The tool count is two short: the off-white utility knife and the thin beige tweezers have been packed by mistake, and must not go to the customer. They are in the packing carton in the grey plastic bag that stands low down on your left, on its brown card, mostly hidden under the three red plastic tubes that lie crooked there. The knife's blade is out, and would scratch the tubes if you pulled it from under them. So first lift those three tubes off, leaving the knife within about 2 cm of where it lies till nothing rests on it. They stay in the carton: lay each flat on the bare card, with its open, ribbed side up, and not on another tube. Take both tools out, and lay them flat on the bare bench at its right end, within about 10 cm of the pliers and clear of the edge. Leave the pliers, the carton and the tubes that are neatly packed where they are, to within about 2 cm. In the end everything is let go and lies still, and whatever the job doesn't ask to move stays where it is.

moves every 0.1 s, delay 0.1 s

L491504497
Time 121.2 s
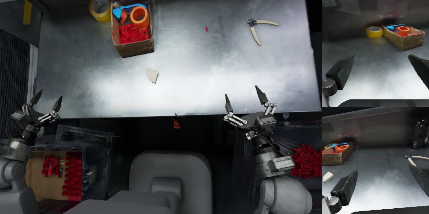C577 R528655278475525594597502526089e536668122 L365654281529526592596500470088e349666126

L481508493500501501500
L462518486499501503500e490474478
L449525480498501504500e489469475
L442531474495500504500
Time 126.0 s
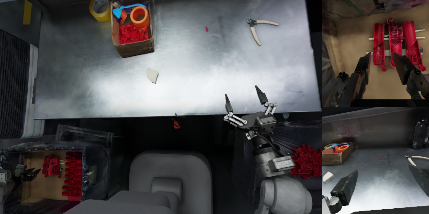C577 R528655278475525594597502526089e536668122 L258758186485597521598517491038e329638121

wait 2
L499507502
L498515505
L495527508501500499500
L492535511
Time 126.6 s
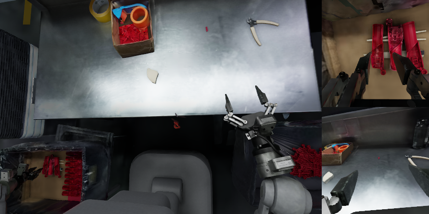C577 R528655278475525594597502526089e536668122 L259763187487597522598516491038e328641124

L492534507
L494528506
L494521505
L495516504
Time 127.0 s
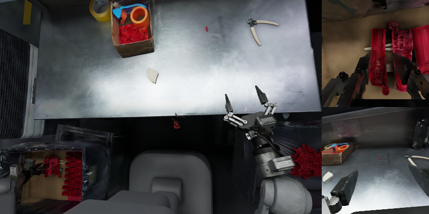C577 R528655278475525594597502526089e536668122 L257776190487597522598515491038e327649133

L496508502500500501478
L497502501500500500478
L498499500500500500485
L498499500500500500491
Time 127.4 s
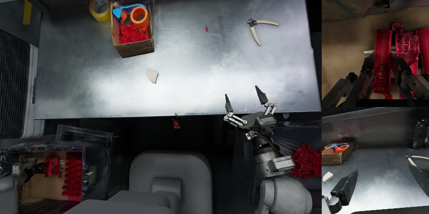C577 R528655278475525594597502526089e536668122 L256779191487597522598515491026e327652136

L499499500500500501491
L499499500500500501491
L499494500
L499488499
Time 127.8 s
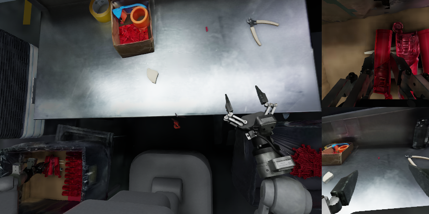C577 R528655278475525594597502526089e536668122 L256778191487597522598516491026e327651136

L499478500
L498469501
L498471502
L499477502
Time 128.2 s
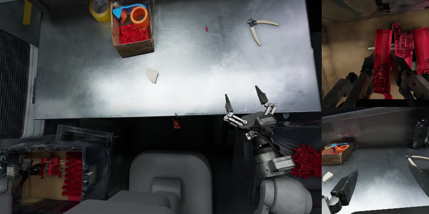C577 R528655278475525594597502526089e536668122 L256770191487597522598516491026e326646131

L500488501
L499494502
L499498501
L499498501
